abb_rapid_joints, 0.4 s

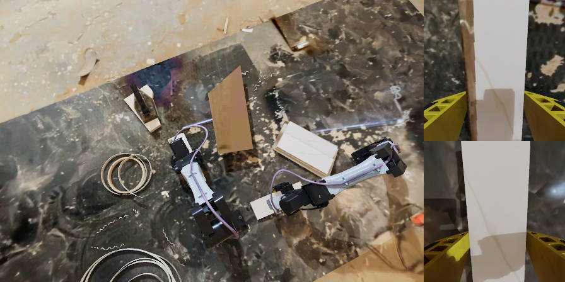R joints 92 134 106 -46 2 4, -9 117 24, 2 28 -96, 100 -5 1, 79. L joints 5 94 53 -33 1 3, 329 423 46, 28 0 -96, 2 -100 1, 79. Camera 114 395 1023, 25 -11 -96, -42 -91 0
T_ROB_R: MoveAbsJ [91.6,134.3,106.4,-45.5,1.8,4.2], vmax, fine, tool0;
T_ROB_R: g_MoveTo 78.9;
T_ROB_L: MoveAbsJ [4.5,94.1,53.1,-32.7,1.1,3.1], vmax, fine, tool0;
T_ROB_L: g_MoveTo 78.9;

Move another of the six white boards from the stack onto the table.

T_ROB_R: MoveAbsJ [85.5,111.6,82.9,-43.5,4.2,13.2], vmax, fine, tool0;
T_ROB_R: g_MoveTo 37.9;
T_ROB_L: MoveAbsJ [-13.0,76.8,56.0,-51.2,0.9,3.2], vmax, fine, tool0;
T_ROB_L: g_MoveTo 37.2;
